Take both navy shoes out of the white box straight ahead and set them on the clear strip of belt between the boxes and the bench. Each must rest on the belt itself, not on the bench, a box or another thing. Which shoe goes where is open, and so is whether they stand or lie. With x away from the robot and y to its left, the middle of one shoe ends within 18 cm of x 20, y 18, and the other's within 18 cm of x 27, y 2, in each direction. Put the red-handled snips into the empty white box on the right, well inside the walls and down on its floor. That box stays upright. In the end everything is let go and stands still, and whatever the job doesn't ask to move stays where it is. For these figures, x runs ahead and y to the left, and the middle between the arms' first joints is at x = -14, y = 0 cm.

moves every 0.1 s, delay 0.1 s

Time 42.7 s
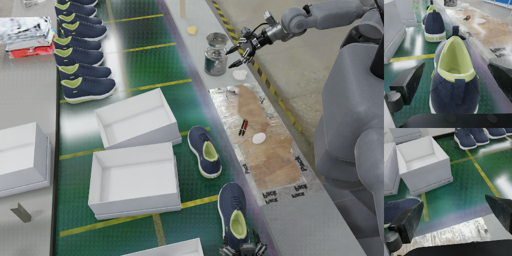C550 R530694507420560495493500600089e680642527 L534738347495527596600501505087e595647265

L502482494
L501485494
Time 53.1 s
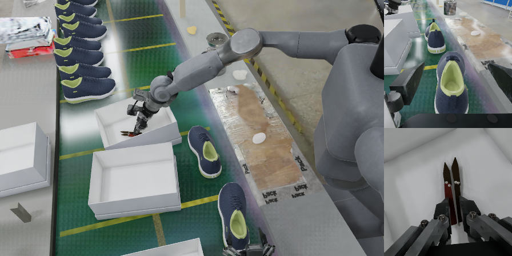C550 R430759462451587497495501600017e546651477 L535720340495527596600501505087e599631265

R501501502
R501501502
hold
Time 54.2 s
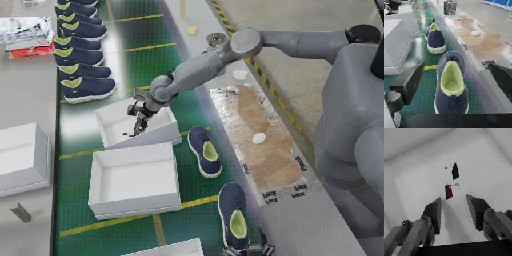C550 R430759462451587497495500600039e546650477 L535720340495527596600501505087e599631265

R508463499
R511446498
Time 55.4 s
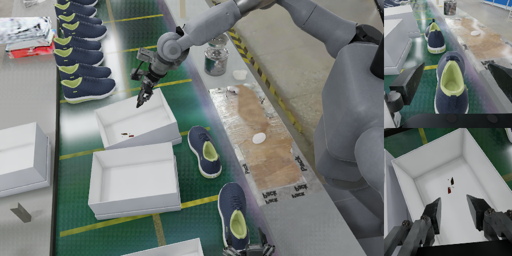C550 R440713463451587497495501600039e556613495 L535720340495527596600501505087e599631265

R500501498
R500501498
hold
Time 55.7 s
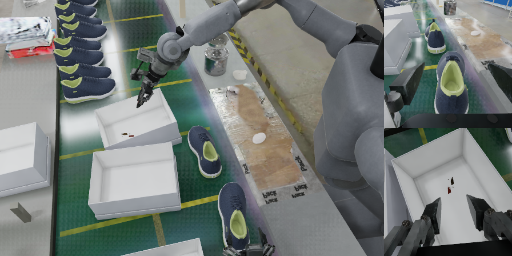C550 R440713463451587497495501600039e556613495 L535720340495527596600501505087e599631265

hold
hold
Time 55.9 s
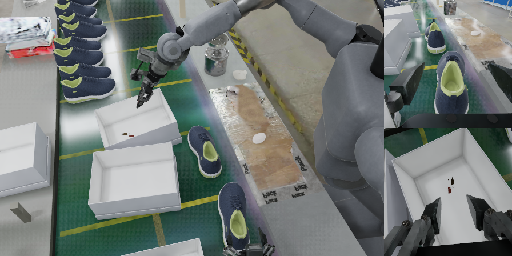C550 R440713463451587497495501600039e556613494 L535720340495527596600501505087e599631265

hold
hold
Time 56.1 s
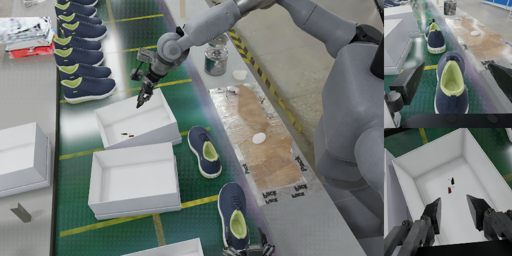C550 R440713463451587497495501600039e556613494 L535720340495527596600501505087e599631265

hold
hold
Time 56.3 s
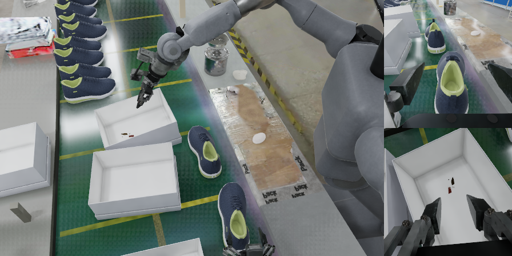C550 R440713463451587497495501600039e556613494 L535720340495527596600501505087e599631265

hold
hold
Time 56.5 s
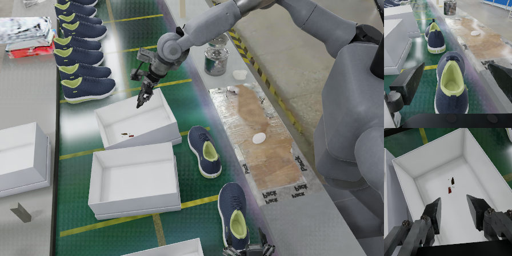C550 R440713463451587497495501600039e556613494 L535720340495527596600501505087e599631265

hold
hold
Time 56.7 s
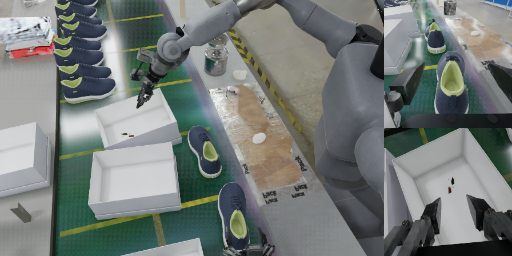C550 R440713463451587497495501600039e556613494 L535720340495527596600501505087e599631265

hold
hold
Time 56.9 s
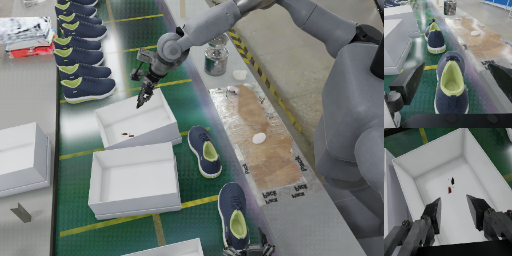C550 R440713463451587497495501600039e556613494 L535720340495527596600501505087e599631265

done
